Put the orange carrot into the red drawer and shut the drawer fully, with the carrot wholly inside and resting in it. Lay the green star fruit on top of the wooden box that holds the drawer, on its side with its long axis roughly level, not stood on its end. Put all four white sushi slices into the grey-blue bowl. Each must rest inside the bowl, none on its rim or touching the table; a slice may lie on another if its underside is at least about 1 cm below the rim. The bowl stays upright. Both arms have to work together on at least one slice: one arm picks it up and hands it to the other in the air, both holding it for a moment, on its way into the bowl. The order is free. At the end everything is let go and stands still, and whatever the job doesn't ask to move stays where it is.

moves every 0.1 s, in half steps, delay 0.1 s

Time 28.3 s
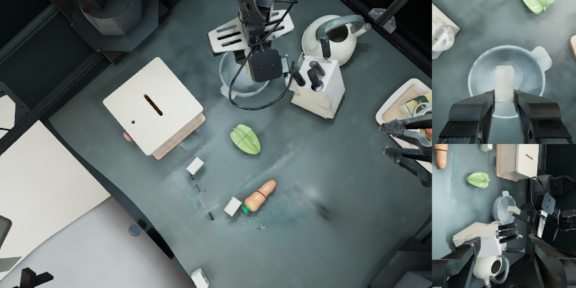C583 R561613268436564542455424547055 L516658316507598484596498528020

R489522483493494498500 L494504506
R489524483492494500500 L491504505
R489522483493494501500 L494502506
R489522483493494498500 L493502504
R489524483493494498500 L493502504
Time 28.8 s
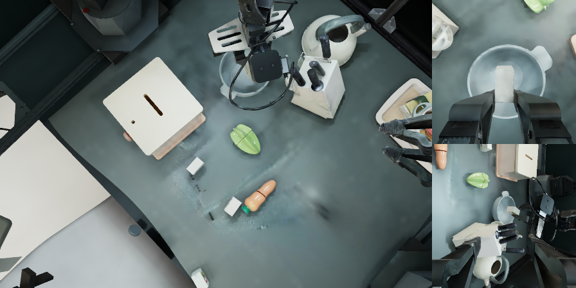C583 R560613268436564542455424547055 L516658316506598484596498528020

R491524481493494498500 L493502504
R491522481493494498500 L493502504
R489522483492494500500 L493502504
R489524483492494500500 L493502504
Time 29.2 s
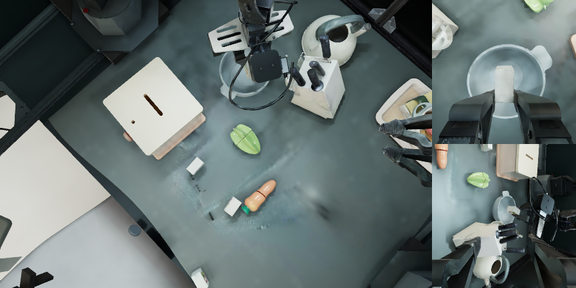C583 R561613268436564542455424547055 L516658316506598484596499528020

R489524483493494498500
R489524483493494498500
R489522483493494498500
R489524483492494500500
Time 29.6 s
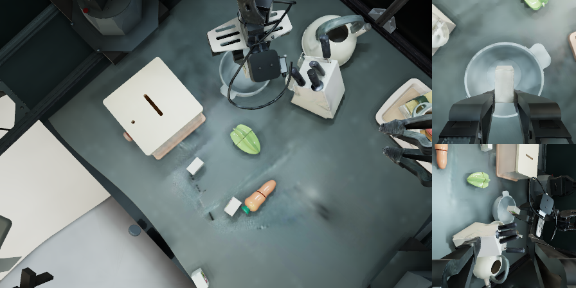C583 R561613268436564542455424547055 L515659317505599484596500528019

R489522483492494500500
R489520483493494498500
R490524484493494498500
R490522484492494500500
R489522483492494500500
R489522483493494498500
R489522483493494498500
R490522484493494498500
R490522484493494501500
R489522486493494501500
R489522483493494498500
R492526483493494498500
R490524484493494498500
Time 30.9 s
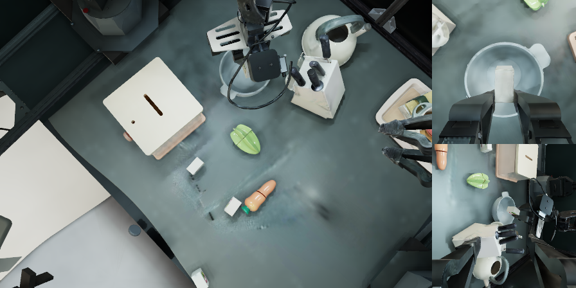C583 R560613268436564542455424546055 L515658316505599484596500528019

R490524484493494498500
R490522484493494498500
R490522484493494498500 L500518500
R490522484493494498500 L500534500
R490522484493494498500 L499552499
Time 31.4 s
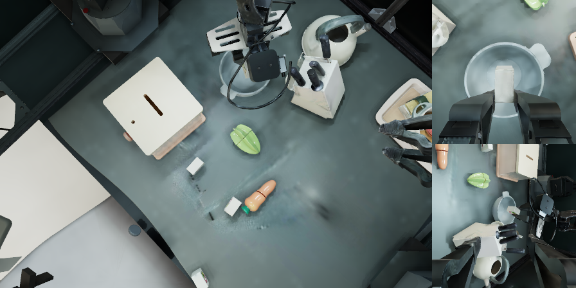C583 R560613268436564542454424546055 L515659316506598483596499528019

R490524484492494500500 L497566500
R490522484492494500500 L494564500
R490522484493494498500 L493558501
R490524484493494498500 L496548501
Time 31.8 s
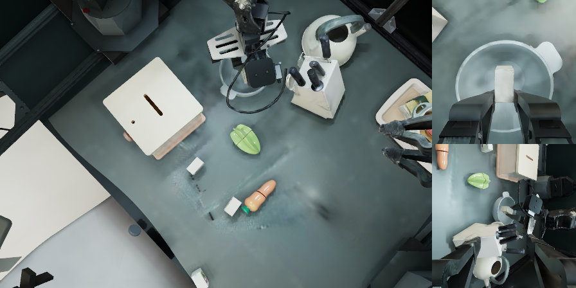C583 R560613267436564542454424547055 L515668316506598483596498528019

R490524484493494498500 L496544501
R490522484493496498500 L496530501503502503517
R489522486493496498500 L496518501503502503517
R490522484493494498500 L494512500501502504514
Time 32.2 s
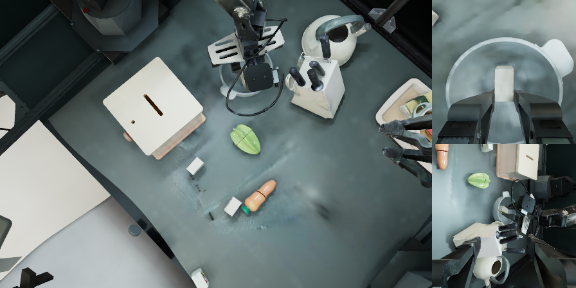C583 R561613268436564542455424547055 L515673317506598483596498528027

R489522483494492500500 L497510500
R489520483492494500500 L497510500
R489522483492494500500 L497508500
R489522483493494498500 L499506499
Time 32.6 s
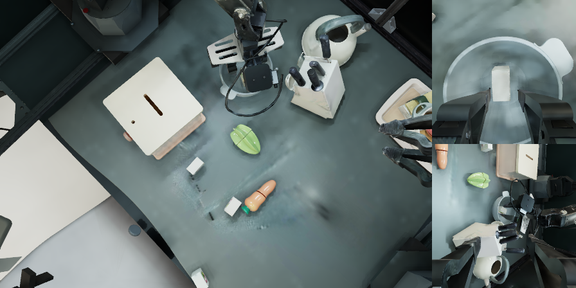C583 R560613268436564542455424547055 L515674317506598484596499527035

R489524483493494498500 L497482500
R490522484493494498500 L500454500
R490522484493494498500 L502414487500500497516
R489522483493494498500 L502388476500498497516
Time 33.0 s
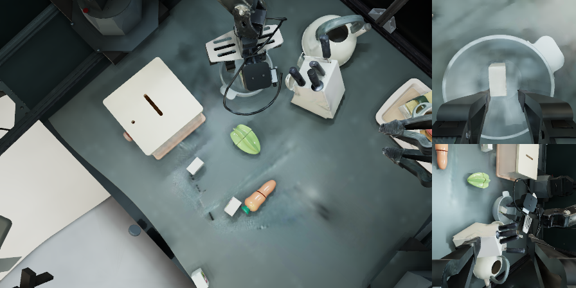C583 R561613268436564542455424547055 L513669317503599484596501527038

R490522484493494498500 L496386446497498497510
R489522483492494500500 L486396419497500497500
R489520483493494501500 L484424408496498496500
R489520486493494498500 L481448410493498496500
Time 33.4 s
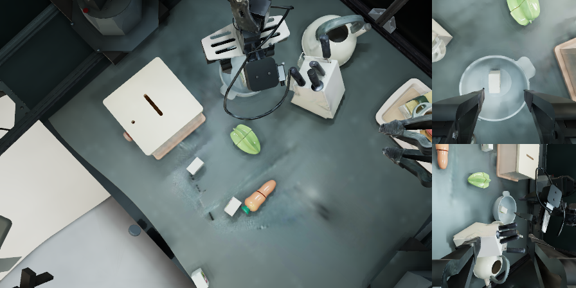C583 R561613268436564542454424547055 L512652309505598483596500530051

R489522483493494498500 L484460413493498496500
R489522483493494498500 L484470413492496494500
R490520484493494498500 L482480409492496494500
R489520486493494498500 L481488408492496494500
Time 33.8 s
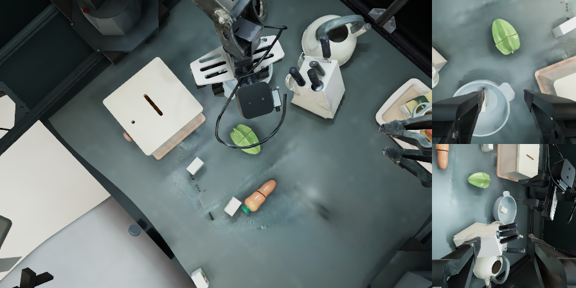C583 R561613268436564542454424547055 L508646295507598479595500532051

R488520484493494501500 L489496436494498497500
R490522484493494501500 L489498436494496497500
R490522484493494498500 L490500426493494496500
R490522484493494498500 L484498411492494494500
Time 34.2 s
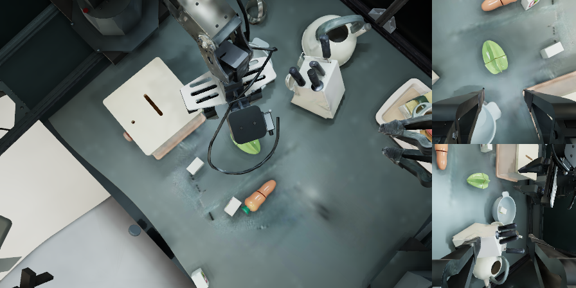C583 R560613268436564542455424547055 L506645284510596476593499536051

R490522484493494498500 L485498432496498496500
R490522484492494500500 L486498433496498496500
R490522484492494500500 L488498426493496496500
R489522486492494500500 L481498410490494496500
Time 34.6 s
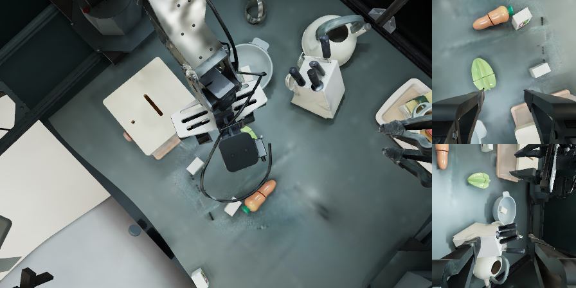C583 R560613267436564542454424546055 L503645273512595473592499539051

R489520486493494498500 L485498432493498496500
R489522486493494498500 L486498433494498497500
R489522486493496498500 L485498426493496496500
R490520484494496500500 L482496412492494494500
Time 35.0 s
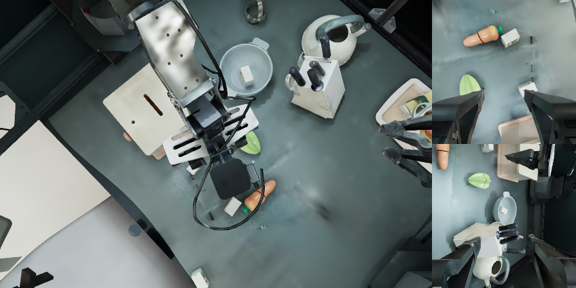C583 R561613267436564542454424547055 L500645262515594469591500542051

R489522486493494501500 L482496432494498494500
R489522483492494500500 L482496432493498496500
R490524484492494500500 L483496425493496496500
R490522484493494498500 L481496410492496494500
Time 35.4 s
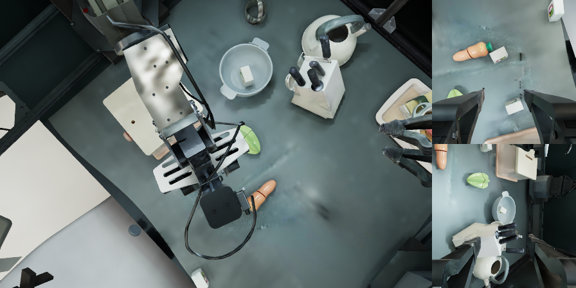C583 R560613268436564542455424547055 L497644251517593467589499545051

R490522484493494498500 L482496432493498496500
R490522484493494498500 L482502432493498496500
R490522484493494498500 L483504422492496494500
R489524483493494498500 L478506410492496494500
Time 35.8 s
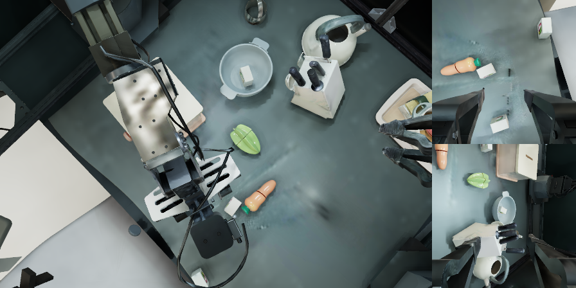C583 R560613268436564542455424547055 L494645240520591464588500548051

R490522484493494498500 L477502433493500496500
R490522484493494498500 L479510434493500496500
R490522484493494498500 L483516427493496496500
R490522484493494498500 L478520413493496496500
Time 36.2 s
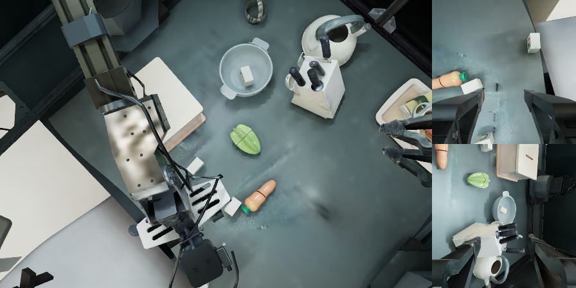C583 R560613268436564542455424547055 L492647229522590462587500550051

R489522483492494500500 L477514436496500496500
R490522484493494498500 L479516437494500494500
R490522484493494498500 L483520436493498496500
R490522484493494498500 L479522432493500496500
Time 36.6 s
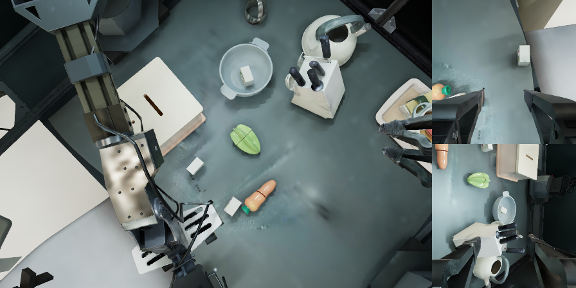C583 R561613268436564542454424547055 L489652219524589461585500552051

R489520486492494500500 L477512441494502497500
R490522484493494498500 L484512452
R489522483492494500500 L490510457494500497500
R489522486492494500500 L491510464
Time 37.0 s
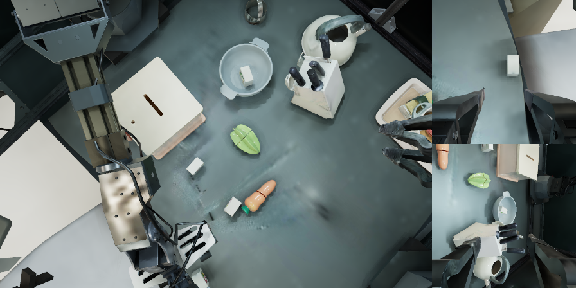C583 R561613267436564542454424547055 L487656211525588460585500552051

R489520486494494500500 L489504466
R489520486494494500500 L489500471
R489522486493494498500 L492500477
R490522484493494498500 L495500480
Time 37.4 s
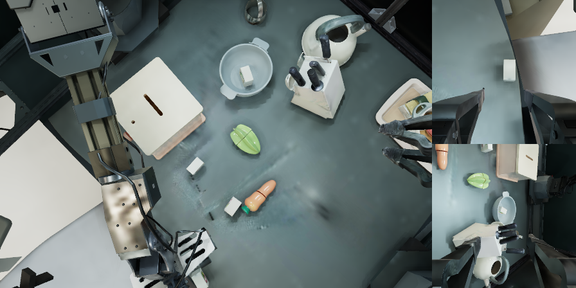C583 R560613267436564542455424547055 L487659208525588459585500553051

R490522484493494498500 L496502479
R490522484492494500500 L496502476
R490522484493494498500 L496500479
R490522484493494498500 L495496483
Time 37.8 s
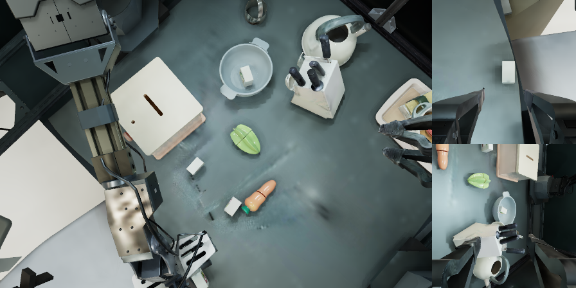C583 R560613267436564542454424546055 L487661207525588459585500553051

R489522486493496498500 L495490486
R489520486493494498500 L495488486
R489520486493494501500 L495488486
R488522484493494501500 L495488486
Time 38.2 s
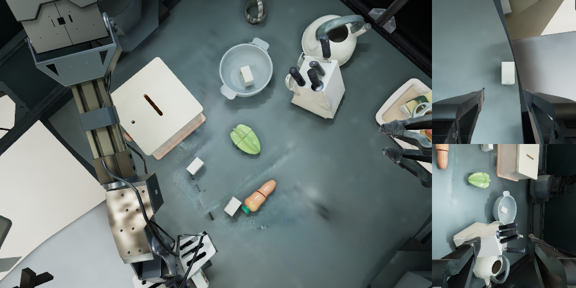C583 R561613267436564542454424547055 L487662206525588459585500553051

R488522484493494498500 L493490487
R490522484493494498500 L493488487
R490524484493494498500 L495488486
R490522484493494498500 L495488486
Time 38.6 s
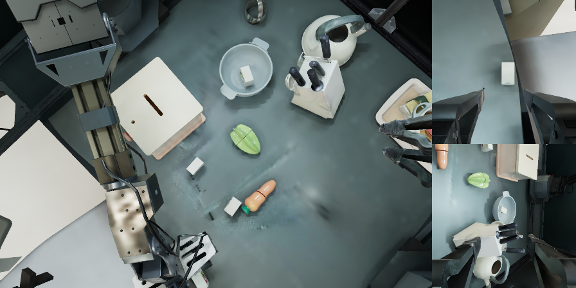C583 R561613267436564542455424547055 L487662206525588459585500553051

R490522484493494498500 L493490487
R490522484493494498500 L493490487
R489520486494494500500 L495486486
R490522484493494498500 L495490489
R490522484493494498500 L493490487
R490522484493494498500 L493490487
R489522486493494498500 L493488487
R490522484493494498500 L493490487
R489522486492494500500 L493490487
R489522486492494500500 L495490489
R489522486493494498500 L496494493
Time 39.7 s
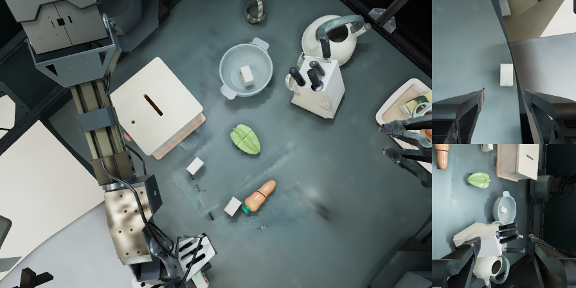C583 R561613267436564542454424547055 L487661205526587458585500552051

R489522483493494498500 L500496497
R490522484492494500500
R489520486493494501500
R489522486494494500500
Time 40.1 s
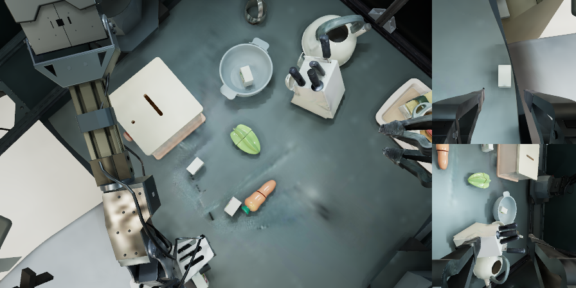C583 R560613267436564542454424547055 L486660205526587458585500552051

R489522486493494498500
R490522484493494498500 L499498499
R490522484493494498500
R490522484493494498500
R489522486492494500500 L504522490
R490522484493494498500 L510546479
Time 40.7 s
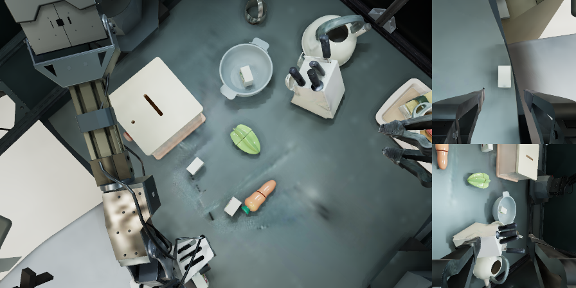C583 R560613267436564542454424546055 L486661204526587458585500552051

R490522484493494498500 L516564473
R489522486493494498500 L520566472
R489520486493494498500 L520552478
R489522486492496500500 L519538482
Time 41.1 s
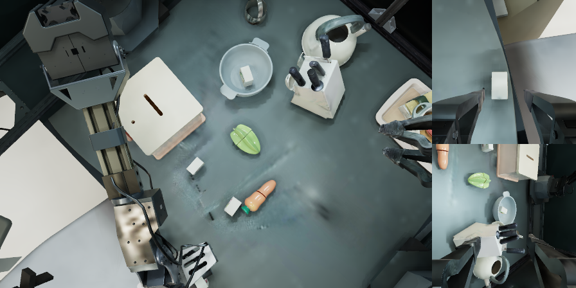C583 R561613267436564542454424546055 L487671199525587458586500552051

R489520486493496501500 L517520492500498500460
R489522486493494501500 L516508499500498500460
R489522486493494498500 L513500502500498500462
R490522484493494498500 L513498502500498500480
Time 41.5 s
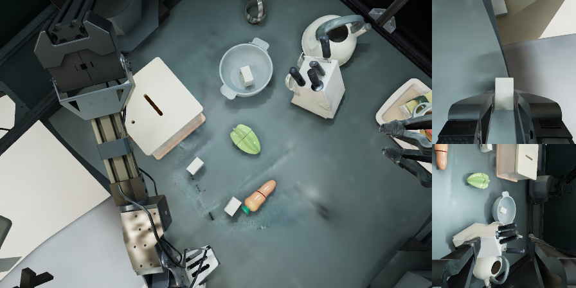C583 R560613267436564542455424547055 L488675197525587458586500552021

R490524484493494498500 L511498503500498500480
R490524484492494500500 L513500505500498500480
R490522484493494498500 L510472513
R490524484493494498500 L507446521
R490524484493494498500 L512438547504502504490
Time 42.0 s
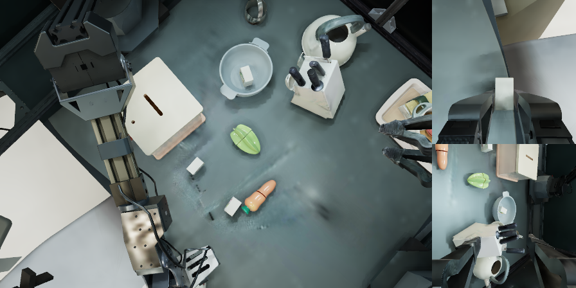C583 R560613267436564542455424547055 L488674198525587458585500552020

R489522486493494498500 L518438568504504507490
R490522484493494498500 L525448584507504510490
R490522484493494498500 L525462561504502507490
R489522486492494500500 L521470563504502507490
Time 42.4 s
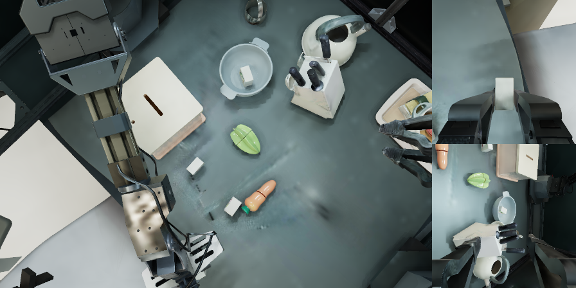C583 R561613267436564542454424547055 L489668208521590461587502549020

R489522486493494498500 L517474573505506509490
R489522486493494498500 L519470587504506510490
R489522486493494498500 L520474564501502507490
R490522484492494500500 L521476566501500507490
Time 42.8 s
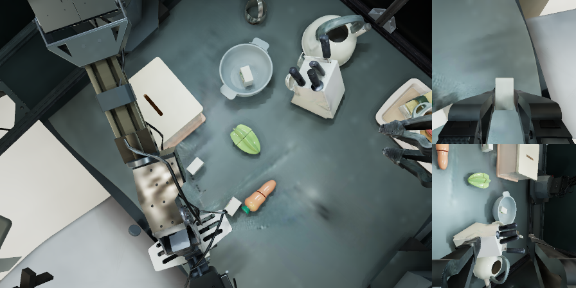C583 R561613267436564542454424547055 L492665219515592463589504546020

R489522486493494501500 L517478573503504506490
R489522486492494500500 L518476585504504507490
R489522486493494498500 L518480565
R489522486493494498500 L520480567
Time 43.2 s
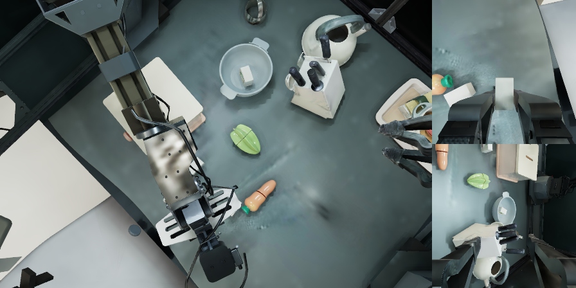C583 R560613267436564542454424546055 L494663230511593465589506544020

R490524484493494498500 L517482575501502504490
R490522484493494498500 L516482587
R492522486493496498500 L521486568
R490522487493496498500 L517486567
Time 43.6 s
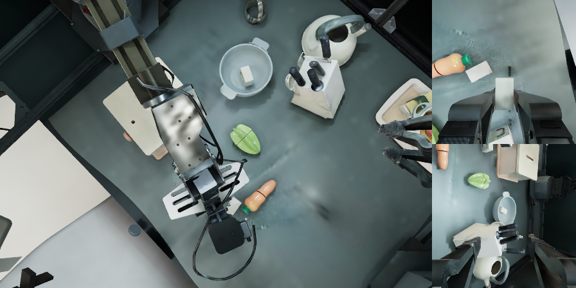C583 R560613267436564542454424546055 L497661241509594466590507543020

R489522486492496500500 L515486574
R488520484493494501500 L518486585
R489522486494494500500 L518488568
R490522484493494498500 L517492570503498503490
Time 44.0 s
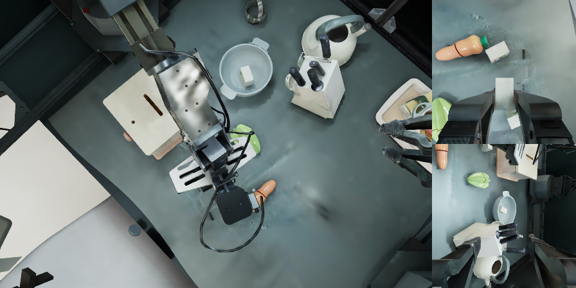C583 R561613268436564542455424547055 L500658253509594466590507543020

R490522484493494498500 L514492575
R489522483493494498500 L515492588
R490522484493494498500 L513494568
R489522483493494498500 L511494570
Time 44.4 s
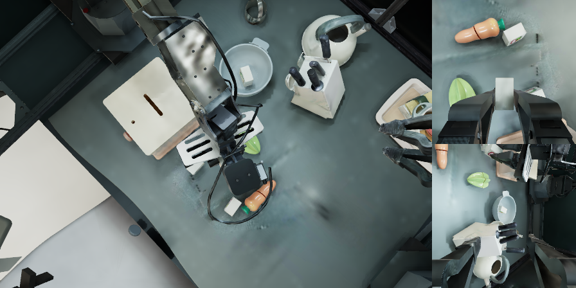C583 R561613268436564542455424547055 L503656264509594466590507543020

R489522483492494500500 L508496575
R488522484492494500500 L512496591501500504490
R489522483492494500500 L511498570
R489522483493494498500 L507498568501498507490
